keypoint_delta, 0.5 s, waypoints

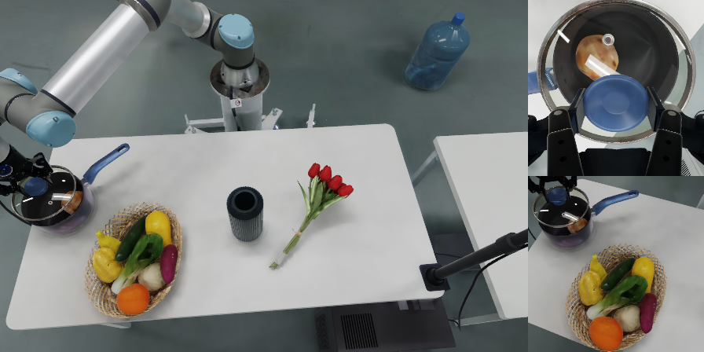R -600 802 396, 0 100 0, -81 0 -58, 59. Camera 960, 1 88 48, 100 -1 0

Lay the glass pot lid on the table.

R688491518466500476532500523
